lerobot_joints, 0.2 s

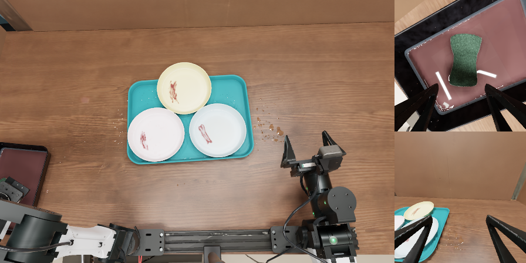R joints 5 1 1 -1 -2 1, 244 -227 202, 99 10 -2, 10 -100 0, 94. L joints 73 102 60 -31 4 15, 119 599 49, 15 26 -95, 84 -54 -1, 81. Camera 24 35 898, 33 2 -94, -2 -100 -2
{"right_j1.pos": 4.7, "right_j2.pos": 1.1, "right_j3.pos": 0.7, "right_j4.pos": -1.0, "right_j5.pos": -1.7, "right_j6.pos": 0.6, "right_grip.pos": 100, "left_j1.pos": 73.5, "left_j2.pos": 101.8, "left_j3.pos": 60.2, "left_j4.pos": -31.2, "left_j5.pos": 3.7, "left_j6.pos": 15.5, "left_grip.pos": 86}

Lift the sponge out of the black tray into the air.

{"right_j1.pos": 4.7, "right_j2.pos": 1.1, "right_j3.pos": 0.7, "right_j4.pos": -1.0, "right_j5.pos": -1.7, "right_j6.pos": 0.6, "right_grip.pos": 100, "left_j1.pos": 73.4, "left_j2.pos": 104.4, "left_j3.pos": 60.2, "left_j4.pos": -28.2, "left_j5.pos": 5.6, "left_j6.pos": 16.4, "left_grip.pos": 85}
